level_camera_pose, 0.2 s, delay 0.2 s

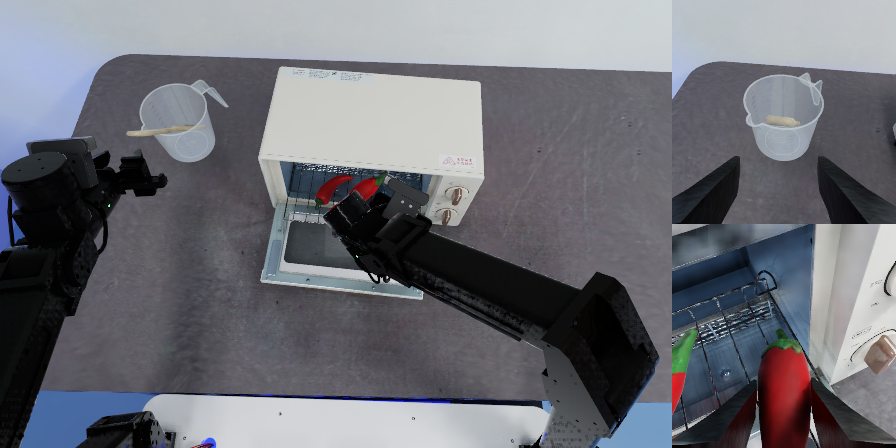R 114 672 351, 37 60 71, 85 8 -52, 31. L -325 527 366, -3 43 90, 100 -1 4, 47. Camera 774, -1 90 43, 100 1 0
R529668338537560571585508448031 L419632341497543590600499504047

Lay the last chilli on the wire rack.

R528669341536560571583514446044 L419632341497543590600499504048
